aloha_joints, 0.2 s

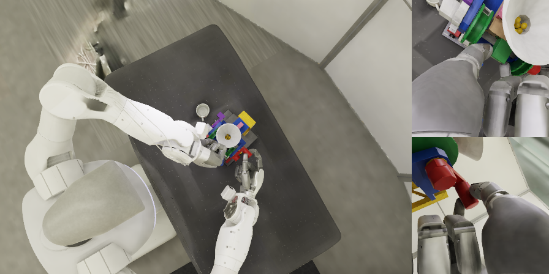R joints 85 -49 -11 87 19 2 9, 563 -68 300, 14 92 36, -70 -17 70, 16, tips -45 -86 192, -43 -108 192, -23 -77 97, -4 -81 91, 15 -88 82. L joints 142 -17 -45 101 -123 2 15, 483 4 299, 69 20 -69, 10 -98 -18, 24, tips -43 81 196, -41 112 195, -21 75 100, -1 76 94, 18 83 84. Camera 385 -87 1322, 8 14 -99, 87 -50 0
[2.474, -0.301, -0.781, 1.763, -2.139, 0.033, 0.268, 0.24, -0.043, 0.081, 0.196, -0.041, 0.112, 0.195, -0.021, 0.075, 0.100, -0.001, 0.076, 0.094, 0.018, 0.083, 0.084, 1.478, -0.852, -0.188, 1.512, 0.327, 0.039, 0.152, 0.16, -0.045, -0.086, 0.192, -0.043, -0.108, 0.192, -0.023, -0.077, 0.097, -0.004, -0.081, 0.091, 0.015, -0.088, 0.082]

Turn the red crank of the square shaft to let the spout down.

[2.469, -0.299, -0.785, 1.749, -2.144, 0.024, 0.274, 0.27, -0.043, 0.081, 0.196, -0.041, 0.112, 0.195, -0.021, 0.075, 0.100, -0.001, 0.076, 0.094, 0.018, 0.083, 0.084, 1.478, -0.852, -0.188, 1.512, 0.327, 0.039, 0.152, 0.09, -0.045, -0.085, 0.192, -0.043, -0.108, 0.192, -0.023, -0.077, 0.097, -0.004, -0.081, 0.091, 0.015, -0.088, 0.082]
